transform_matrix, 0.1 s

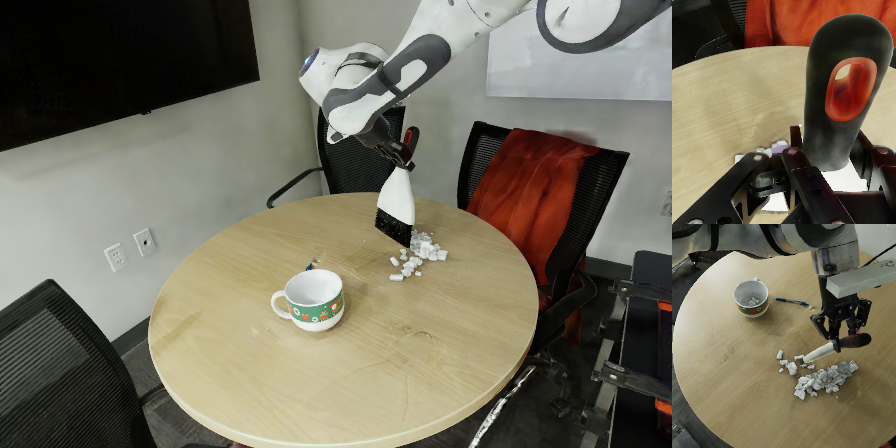R 683 -247 228, -32 -55 -77, -88 47 3, 38. Camera 267 577 581, 55 -69 -48, -81 -57 -11
matrix: -0.344 -0.884 -0.317 0.683 -0.693 0.467 -0.550 -0.247 0.634 0.031 -0.773 0.228; gripper: 0.038

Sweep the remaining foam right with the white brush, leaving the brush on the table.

matrix: -0.252 -0.935 -0.251 0.667 -0.724 0.354 -0.592 -0.195 0.642 0.032 -0.766 0.246; gripper: 0.000
